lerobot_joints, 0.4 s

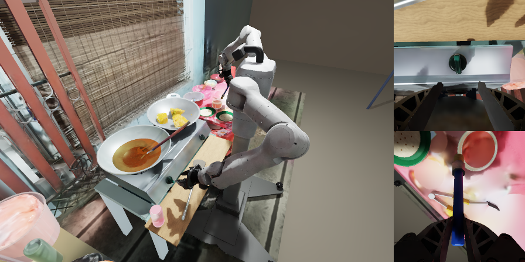R joints 50 -35 -111 -75 53 10 51, 262 -617 403, -18 -14 -97, 78 -62 -5, 15. L joints -5 48 61 -114 131 13 6, 201 420 329, 82 -4 -58, 6 100 1, 56. Camera -119 907 1103, 33 -71 -62, -91 -42 0
{"right_j1.pos": 50.2, "right_j2.pos": -35.3, "right_j3.pos": -111.0, "right_j4.pos": -74.6, "right_j5.pos": 52.7, "right_j6.pos": 10.4, "right_j7.pos": 51.4, "right_grip.pos": 18, "left_j1.pos": -4.6, "left_j2.pos": 48.1, "left_j3.pos": 60.5, "left_j4.pos": -114.1, "left_j5.pos": 131.5, "left_j6.pos": 13.2, "left_j7.pos": 5.8, "left_grip.pos": 68}

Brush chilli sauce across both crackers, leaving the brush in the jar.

{"right_j1.pos": 45.3, "right_j2.pos": -37.6, "right_j3.pos": -109.1, "right_j4.pos": -68.8, "right_j5.pos": 60.9, "right_j6.pos": 12.9, "right_j7.pos": 51.7, "right_grip.pos": 0, "left_j1.pos": -4.6, "left_j2.pos": 48.1, "left_j3.pos": 60.5, "left_j4.pos": -114.1, "left_j5.pos": 131.5, "left_j6.pos": 13.2, "left_j7.pos": 5.8, "left_grip.pos": 68}
